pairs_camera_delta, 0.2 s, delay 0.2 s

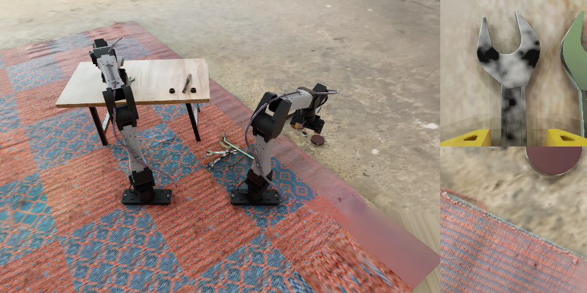R 384 -83 1309, 21 41 89, 87 34 -37, 78. L -447 -282 1315, -3 21 98, 100 -4 4, 26. Camera 990, 0 -73 -68

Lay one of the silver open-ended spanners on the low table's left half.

R: position x=+0 y=+0 z=+0 grip=+1 | L: position x=+11 y=-32 z=-60 rotation rx=+4.7 ry=-0.7 rz=+2.1 grip=+1
